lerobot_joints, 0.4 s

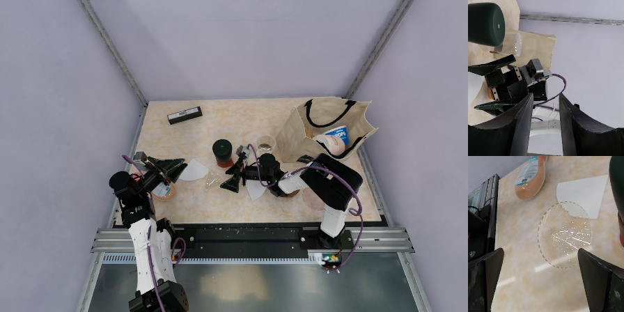R joints 46 108 37 63 -36 22, 225 84 94, 14 98 -11, 87 -17 -46, 86. L joints 26 28 19 3 63 -87, 219 229 244, 81 -58 -5, 7 0 100, 29. Camera -106 20 854, 50 3 -87, 1 -100 -3
{"right_j1.pos": 45.6, "right_j2.pos": 107.7, "right_j3.pos": 37.1, "right_j4.pos": 63.1, "right_j5.pos": -35.9, "right_j6.pos": 22.5, "right_grip.pos": 99, "left_j1.pos": 26.4, "left_j2.pos": 27.6, "left_j3.pos": 19.3, "left_j4.pos": 3.0, "left_j5.pos": 62.5, "left_j6.pos": -86.8, "left_grip.pos": 33}

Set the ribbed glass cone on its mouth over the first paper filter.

{"right_j1.pos": 45.6, "right_j2.pos": 107.5, "right_j3.pos": 37.8, "right_j4.pos": 64.6, "right_j5.pos": -35.5, "right_j6.pos": 23.2, "right_grip.pos": 100, "left_j1.pos": 26.4, "left_j2.pos": 27.6, "left_j3.pos": 19.3, "left_j4.pos": 3.0, "left_j5.pos": 62.5, "left_j6.pos": -86.8, "left_grip.pos": 34}
